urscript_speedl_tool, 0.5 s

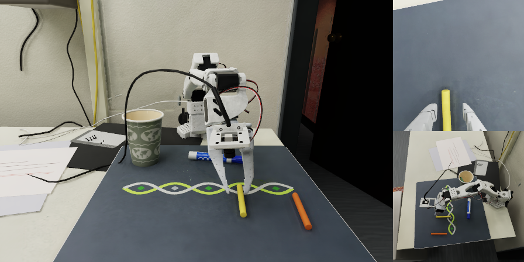R 65 213 348, 9 90 -43, -99 14 8, 18. Camera 266, 0 35 94, 100 -1 0

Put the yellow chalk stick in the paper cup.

speedl(in_tool([-0.001, 0.001, 0.001, 0.00, -0.01, -0.01]), a=5)
rq_move(214)
